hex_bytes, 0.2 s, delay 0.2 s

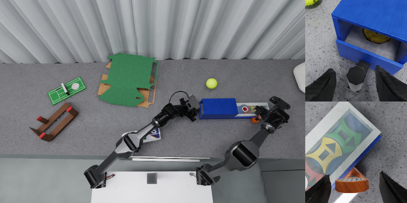R 622 966 310, 26 93 27, 72 0 -70, 57. L 245 990 363, 66 68 32, 43 1 -90, 46. Camera 1056, 0 92 38, 100 0 0

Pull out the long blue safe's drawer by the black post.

7FF8057FE800800800708800800800807803807FFF
